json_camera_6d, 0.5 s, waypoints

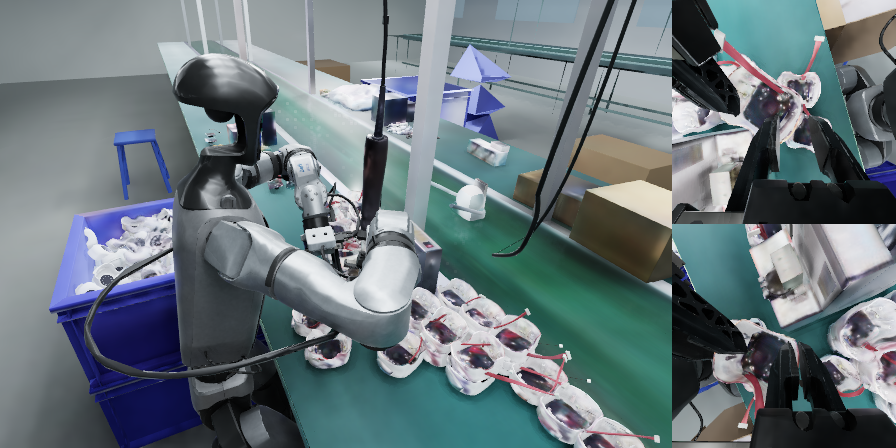R 59 122 726, -10 49 87, 99 16 3, 6. L -17 118 728, 17 98 -5, -98 17 -9, 31. Camera 583, 0 -87 -50
{"right": {"position": [0.059, 0.122, 0.726], "rotation": [0.123, -0.860, 0.496, 0.987, 0.157, 0.028], "gripper": 0.006}, "left": {"position": [-0.017, 0.118, 0.728], "rotation": [0.084, -0.063, -0.994, -0.981, 0.170, -0.094], "gripper": 0.031}}

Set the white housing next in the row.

{"right": {"position": [0.058, 0.120, 0.728], "rotation": [0.122, -0.864, 0.488, 0.987, 0.156, 0.030], "gripper": 0.000}, "left": {"position": [-0.019, 0.114, 0.725], "rotation": [0.086, -0.069, -0.994, -0.982, 0.162, -0.096], "gripper": 0.032}}
